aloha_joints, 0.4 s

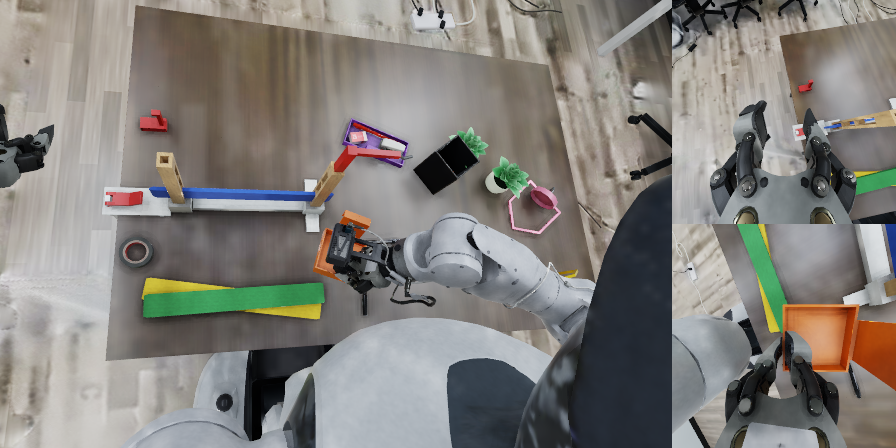R joints -51 -48 30 -129 -28 5 74, 224 -1 142, -4 55 -84, 90 -34 -27, 3. L joints -33 20 35 -108 12 -10 -24, 434 490 270, 82 -16 -56, -19 -98 0, 47. Camera 141 208 875, 24 -26 -94, -6 -96 26
[-0.567, 0.354, 0.609, -1.887, 0.209, -0.177, -0.413, 0.39, -0.896, -0.830, 0.529, -2.255, -0.493, 0.090, 1.283, 0.02]

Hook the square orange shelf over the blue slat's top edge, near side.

[-0.567, 0.354, 0.609, -1.887, 0.209, -0.177, -0.413, 0.39, -0.765, -1.044, 0.386, -2.075, -0.583, -0.016, 1.289, 0.00]
